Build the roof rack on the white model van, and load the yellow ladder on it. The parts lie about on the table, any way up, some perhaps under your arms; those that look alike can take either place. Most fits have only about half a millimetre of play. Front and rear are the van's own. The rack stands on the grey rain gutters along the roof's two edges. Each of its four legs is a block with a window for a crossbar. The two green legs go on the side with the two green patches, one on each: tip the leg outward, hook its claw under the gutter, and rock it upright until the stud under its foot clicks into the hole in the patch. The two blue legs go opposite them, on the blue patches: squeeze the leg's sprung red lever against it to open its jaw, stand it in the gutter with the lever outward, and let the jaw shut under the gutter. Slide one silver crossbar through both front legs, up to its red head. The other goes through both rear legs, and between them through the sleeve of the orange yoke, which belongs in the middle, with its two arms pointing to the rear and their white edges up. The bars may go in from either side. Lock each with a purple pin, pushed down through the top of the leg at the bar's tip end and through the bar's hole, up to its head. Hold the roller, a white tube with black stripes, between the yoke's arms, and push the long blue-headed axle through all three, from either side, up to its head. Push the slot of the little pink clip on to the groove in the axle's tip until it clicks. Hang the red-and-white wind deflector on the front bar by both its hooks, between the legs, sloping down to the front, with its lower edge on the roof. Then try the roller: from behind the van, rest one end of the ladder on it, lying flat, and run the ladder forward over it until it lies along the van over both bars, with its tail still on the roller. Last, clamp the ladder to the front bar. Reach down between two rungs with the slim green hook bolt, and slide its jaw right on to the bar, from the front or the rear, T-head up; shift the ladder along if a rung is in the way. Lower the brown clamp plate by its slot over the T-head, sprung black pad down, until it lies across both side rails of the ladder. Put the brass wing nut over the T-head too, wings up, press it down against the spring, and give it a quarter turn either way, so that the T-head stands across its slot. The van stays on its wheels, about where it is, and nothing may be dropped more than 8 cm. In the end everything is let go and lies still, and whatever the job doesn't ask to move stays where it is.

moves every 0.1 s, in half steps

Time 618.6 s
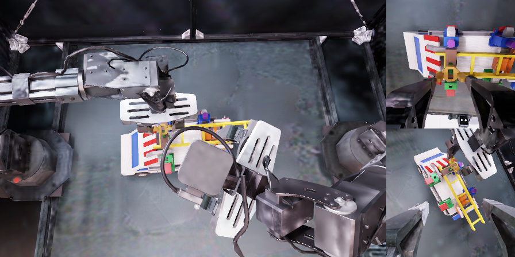C571 R508609276450572547538469587067 L485654303499600500401499489043

R491486485513502505500
R493486486513502505500
R494488490509502506500
R498488491505500505500
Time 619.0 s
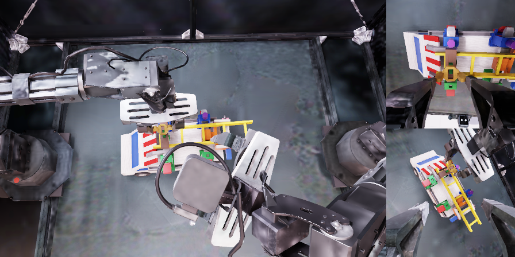C571 R507609274451569553539463585067 L485654303499600500401499489043

R497488495502500507500
R499488496501502506500
R499488496501500506500
R499490496
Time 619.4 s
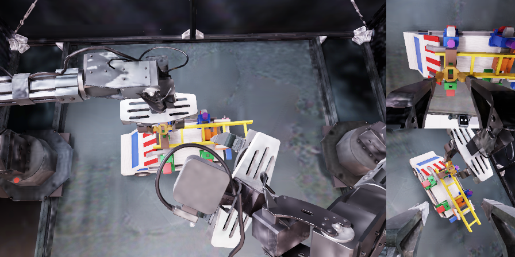C571 R506608274450569553539463584067 L485654303499600500401499489043

R499492498
R499494498
R500494500
hold
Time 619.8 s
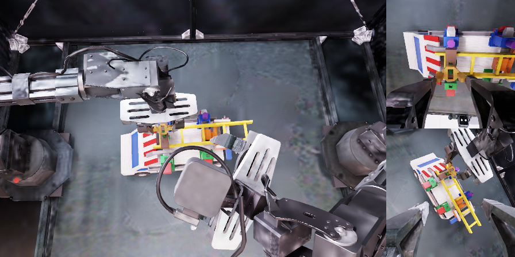C571 R506607274449568553539463584067 L485654303499600500401499489043

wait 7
L501502496
L502506492
L502506492
L500504492
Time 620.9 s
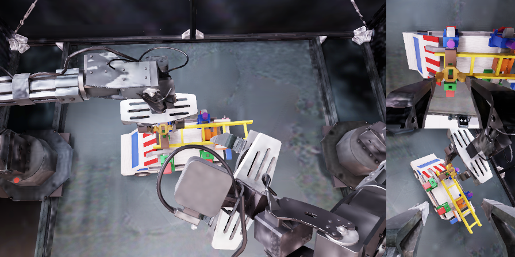C571 R506607274449568553539464584067 L485655303500600500401500489043

L502504492
L501502494
L501502494
L502502492
L501502494
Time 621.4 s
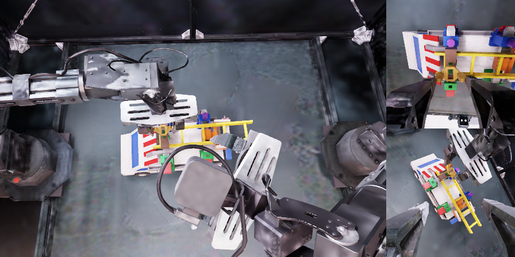C571 R506607274449568553539464584067 L485655302500600500401500489043

hold
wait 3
L500504498
L500508500
L499512498500502500490
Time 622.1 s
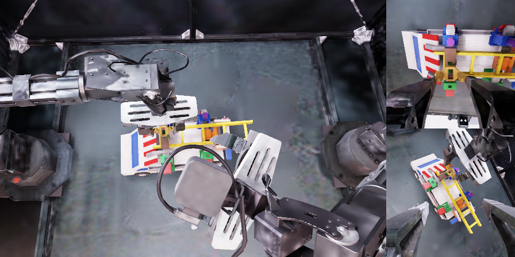C571 R506607274449568553539464584067 L485656302500600500401500489043

L498514500
L498514500
L500512500
L500514500
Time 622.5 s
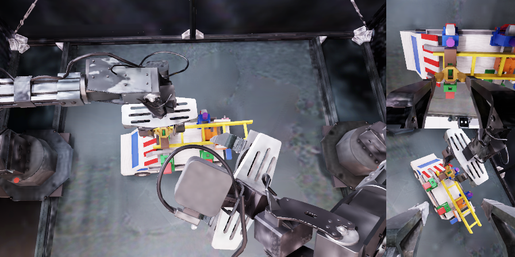C571 R506607274449568553539464584067 L485658302500600500401500489043

L500514500
L498516501
L498518501
L498518501
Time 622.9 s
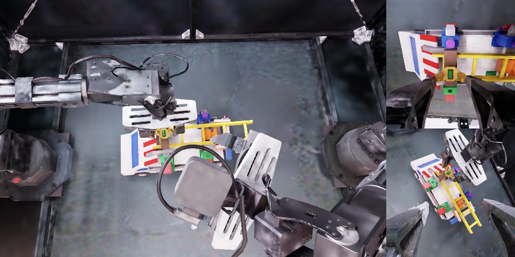C571 R506607274449568553539464584067 L485660302500600500401500489043

L500516502
L498516501
L500512502
L500510502
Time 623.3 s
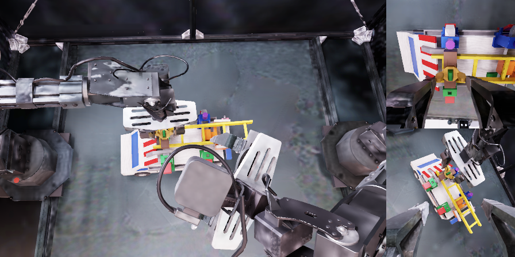C571 R506607274449568553539464584067 L485661302501600500401501489043

L500508502
L500508502
L498508501
L498508501
L500506502
